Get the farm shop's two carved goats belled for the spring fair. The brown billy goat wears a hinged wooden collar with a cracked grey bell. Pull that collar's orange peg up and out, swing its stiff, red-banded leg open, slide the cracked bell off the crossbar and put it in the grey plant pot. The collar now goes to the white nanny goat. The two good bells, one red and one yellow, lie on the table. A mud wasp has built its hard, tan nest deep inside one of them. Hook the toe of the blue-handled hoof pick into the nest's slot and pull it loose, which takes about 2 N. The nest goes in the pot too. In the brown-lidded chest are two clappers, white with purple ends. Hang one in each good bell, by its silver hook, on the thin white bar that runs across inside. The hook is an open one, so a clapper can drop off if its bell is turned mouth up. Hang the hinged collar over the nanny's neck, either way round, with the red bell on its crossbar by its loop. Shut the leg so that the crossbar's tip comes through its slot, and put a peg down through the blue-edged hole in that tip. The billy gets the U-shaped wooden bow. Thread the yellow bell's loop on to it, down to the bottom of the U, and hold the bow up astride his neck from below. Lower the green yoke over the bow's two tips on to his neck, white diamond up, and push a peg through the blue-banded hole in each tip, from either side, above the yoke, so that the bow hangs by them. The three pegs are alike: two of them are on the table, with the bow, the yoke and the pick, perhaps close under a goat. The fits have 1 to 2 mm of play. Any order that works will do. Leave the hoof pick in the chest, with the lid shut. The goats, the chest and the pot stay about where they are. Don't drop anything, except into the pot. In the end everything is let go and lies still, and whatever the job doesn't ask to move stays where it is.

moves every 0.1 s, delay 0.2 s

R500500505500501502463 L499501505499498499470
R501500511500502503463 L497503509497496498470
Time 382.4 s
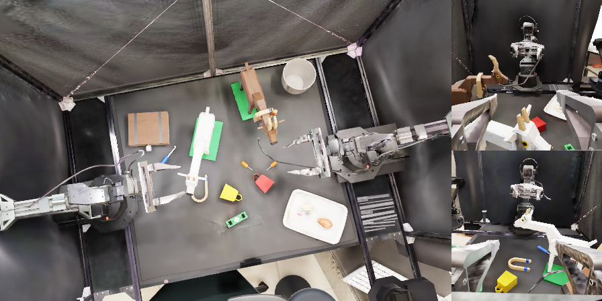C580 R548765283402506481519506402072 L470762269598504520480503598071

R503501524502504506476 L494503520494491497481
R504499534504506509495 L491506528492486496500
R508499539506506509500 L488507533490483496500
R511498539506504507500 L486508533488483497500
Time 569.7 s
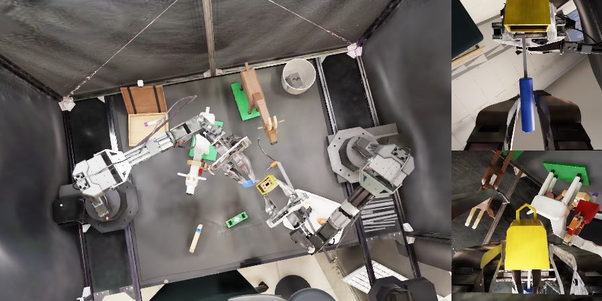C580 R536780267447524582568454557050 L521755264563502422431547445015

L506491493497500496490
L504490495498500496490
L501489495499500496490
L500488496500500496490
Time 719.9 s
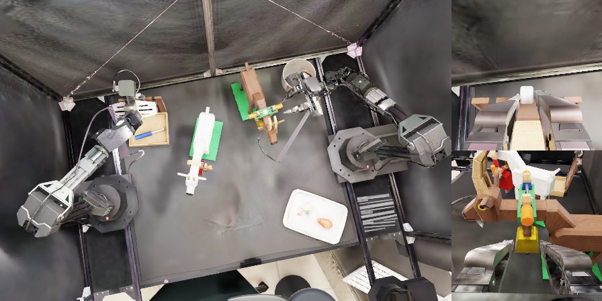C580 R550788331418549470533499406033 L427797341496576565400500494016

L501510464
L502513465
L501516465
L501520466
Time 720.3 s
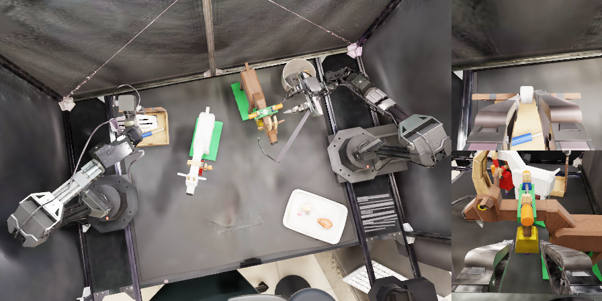C580 R550788331418549470533499406033 L427798331496576565400501493016

L500523468
L500526468498501502490
L500530470498501503490
L498531471498502504490
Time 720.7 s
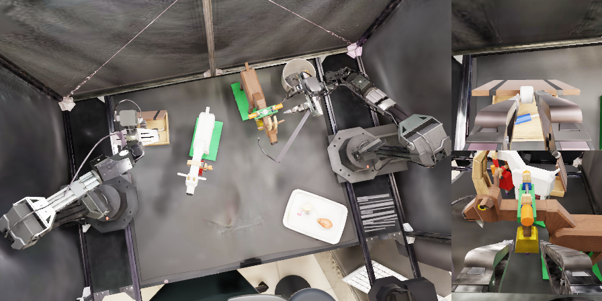C580 R550788331418549470533499406033 L428801321497575566400502493016

L497532474498502504490
L496534476498502504490
L496535479499501504490
L495535482499501504490
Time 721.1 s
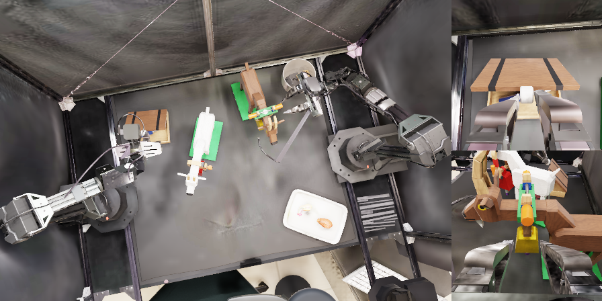C580 R550788331418549470533499406033 L430811311498576565400503493016

L495536485499502504490
L493534488499502505490
L493525492500502505490
L493521494500502505490
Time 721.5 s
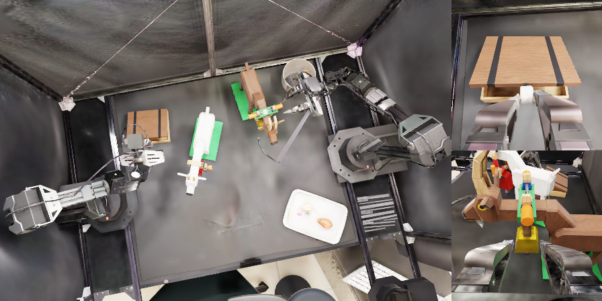C580 R550788331418549470533499406033 L431822306498576565400504493016

L493520495500502504490
L493520495499502504490
L492514497499502505490
L493512497500502505490
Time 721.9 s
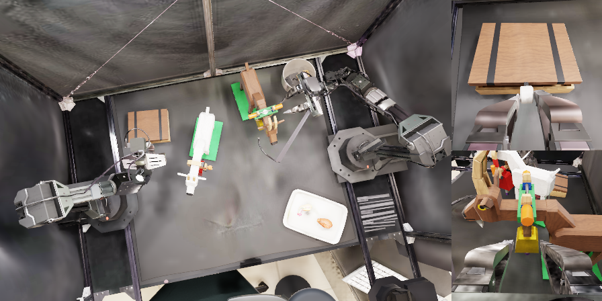C580 R550788331418549470533499406033 L431827305498576565400504493016

L492512498500501504490
L492513497500501504490
L492512497500501504490
L492511498500501504490
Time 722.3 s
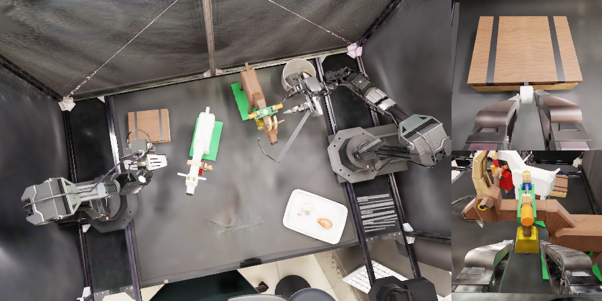C580 R550788331418549470533499406033 L431830305498576565400503493015

L491511498500501504490
L491509497499501504490
L490508496499501504490
L490508495498501504490
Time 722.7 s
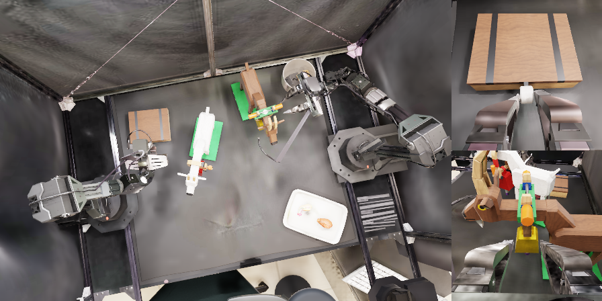C580 R550788331418549470533499406033 L431831306498575566400504493015

L489508495498501505490
L490508495498501504490
L489508495498501504490
L490508495498501504521
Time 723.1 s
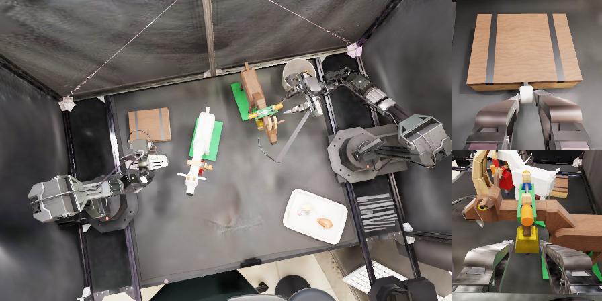C580 R550788331418549470533499406033 L432831306499575566400504494015

L490508495498501504521
L490507496498500504516
L489505497499500504500
L491504498500500504500
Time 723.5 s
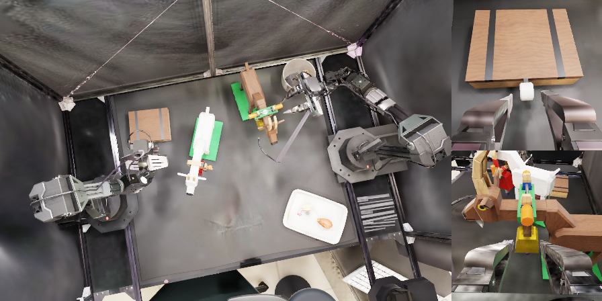C580 R550788331418549470533499406033 L431832305499576565400503495034

L495502499
L498501500
hold
hold
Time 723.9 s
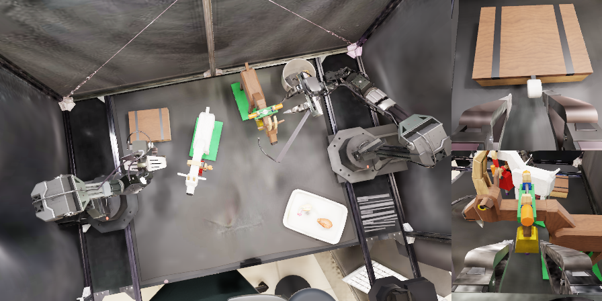C580 R550788331418549470533499406033 L429834304496576565400500494035

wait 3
L500496497
L500493494
L501484488
L502477484
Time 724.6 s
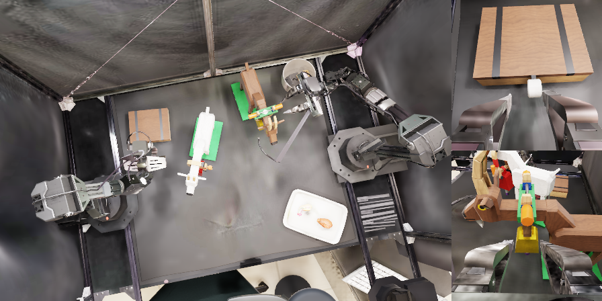C580 R550788331418549470533499406033 L429833304495576565400499494035

L502472485
L502470488
L504474493
L507479496500499497500
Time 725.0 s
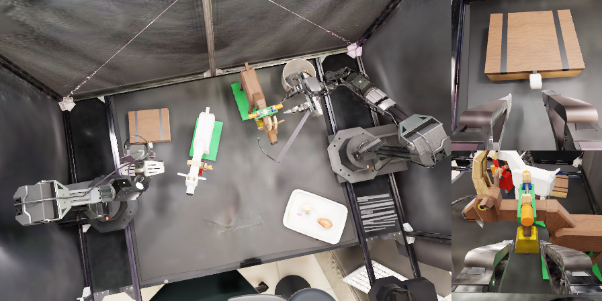C580 R550788331418549470533499406033 L428825299494576565400497495035

L507488499
L508493500
L508495501
L509495501
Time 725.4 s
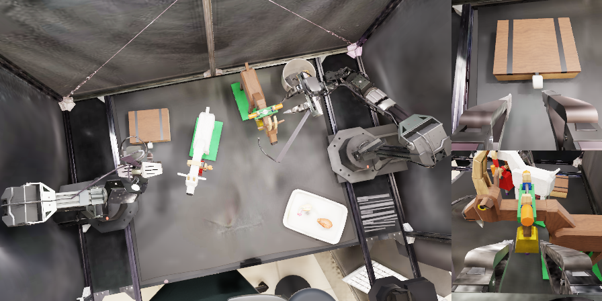C580 R550788331418549470533499406033 L427821297494576565400498493035

L509495501
L508495501
L506497501
L504498501
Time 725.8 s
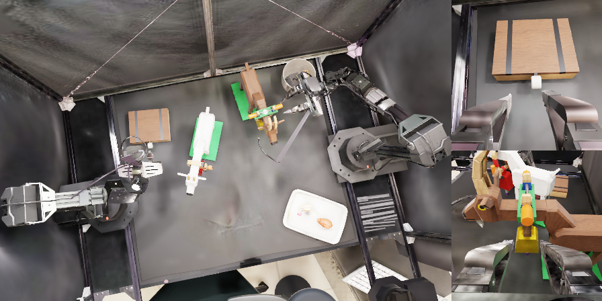C580 R550788331418549470533499406033 L428820297495576565400499493035

L503499500
hold
hold
hold
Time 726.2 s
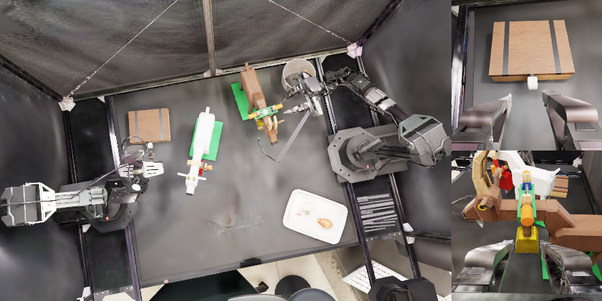C580 R550788331418549470533499406033 L429819297496576565400499494035

hold
hold
hold
hold
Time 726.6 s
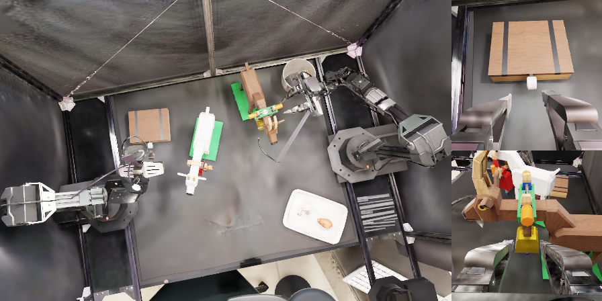C580 R550788331418549470533499406033 L429819297496576565400500494035

hold
hold
hold
hold
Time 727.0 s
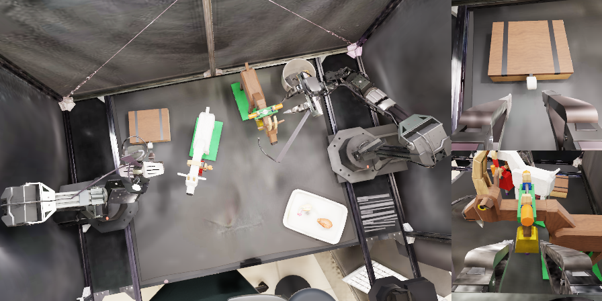C580 R550788331418549470533499406033 L429819297496576565400500494035

hold
hold
hold
hold
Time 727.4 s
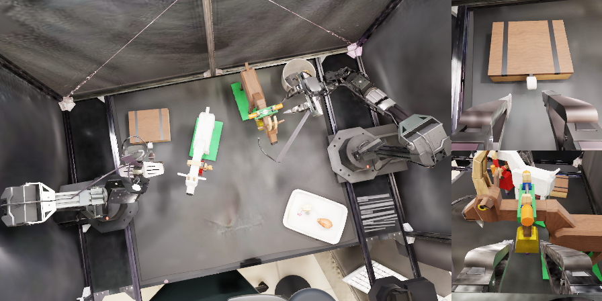C580 R550788331418549470533499406033 L429819297496576565400500494035

done
